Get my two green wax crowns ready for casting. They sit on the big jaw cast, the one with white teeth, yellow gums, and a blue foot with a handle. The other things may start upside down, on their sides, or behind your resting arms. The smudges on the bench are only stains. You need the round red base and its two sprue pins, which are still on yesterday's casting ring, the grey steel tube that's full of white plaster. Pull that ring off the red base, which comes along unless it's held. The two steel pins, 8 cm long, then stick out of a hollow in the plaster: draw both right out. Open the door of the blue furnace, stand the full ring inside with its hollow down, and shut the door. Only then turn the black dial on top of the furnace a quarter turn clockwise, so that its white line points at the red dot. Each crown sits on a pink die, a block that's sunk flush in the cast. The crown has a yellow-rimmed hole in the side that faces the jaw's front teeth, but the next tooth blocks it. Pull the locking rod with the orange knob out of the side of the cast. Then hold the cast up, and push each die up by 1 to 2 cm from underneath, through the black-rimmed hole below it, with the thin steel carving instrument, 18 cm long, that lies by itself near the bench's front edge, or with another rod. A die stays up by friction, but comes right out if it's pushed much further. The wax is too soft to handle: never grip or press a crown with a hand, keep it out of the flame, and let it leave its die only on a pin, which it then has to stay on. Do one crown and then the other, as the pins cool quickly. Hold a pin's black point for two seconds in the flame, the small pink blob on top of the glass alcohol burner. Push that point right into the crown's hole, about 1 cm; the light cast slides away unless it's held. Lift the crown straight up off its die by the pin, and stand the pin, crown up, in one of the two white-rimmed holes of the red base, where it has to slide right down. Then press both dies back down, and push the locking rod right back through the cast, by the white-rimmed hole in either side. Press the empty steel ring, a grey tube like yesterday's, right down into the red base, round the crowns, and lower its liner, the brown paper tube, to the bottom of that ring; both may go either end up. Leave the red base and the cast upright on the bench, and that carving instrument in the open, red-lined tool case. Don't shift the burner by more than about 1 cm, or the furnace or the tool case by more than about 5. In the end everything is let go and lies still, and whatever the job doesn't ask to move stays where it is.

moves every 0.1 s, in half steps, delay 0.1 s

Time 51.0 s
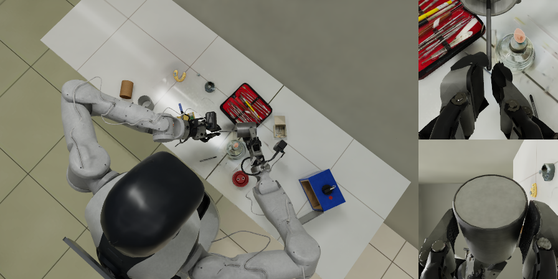C579 R544795323478500598497600500064e574739207 L511799319585552506507500400004e384747336

R492498500 L479504494
R492498500 L491504495
R492498500 L497504497
R492498500 L497504497
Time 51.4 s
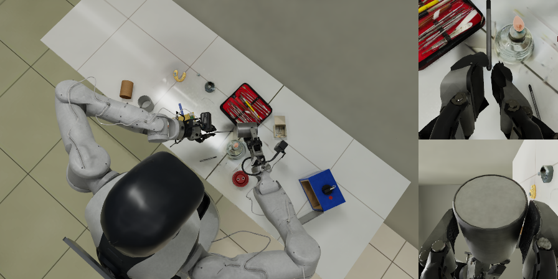C579 R545795323478500598498600499064e574739207 L508799319585552506507500400004e380745335

R492498500 L497504497
R492498500 L499504498
R496498501 L498504499
L498504499
L499504498
L499502498
